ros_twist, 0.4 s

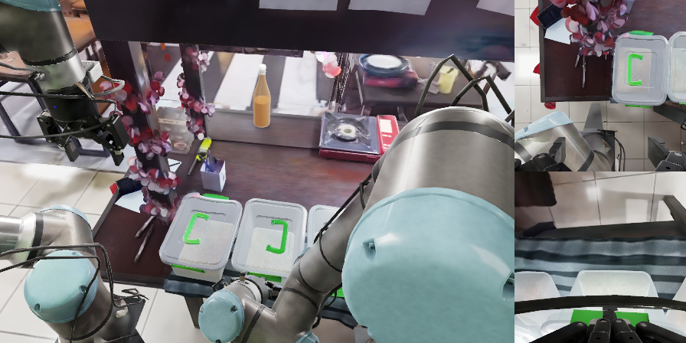R 158 -30 122, 63 -15 -76, 12 99 -10, 0. L 186 303 465, -1 -1 -100, 0 -100 1, 87. Camera -252 -71 899, 72 10 -69, 13 -99 0

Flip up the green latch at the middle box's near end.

right_twist: {linear: {x: -0.009, y: 0.000, z: 0.006}, angular: {x: 0.00, y: 0.00, z: 0.00}}
right_gripper: {position: 0.000}
left_twist: {linear: {x: 0.000, y: 0.000, z: 0.000}, angular: {x: 0.00, y: 0.00, z: 0.00}}
left_gripper: {position: 0.087}
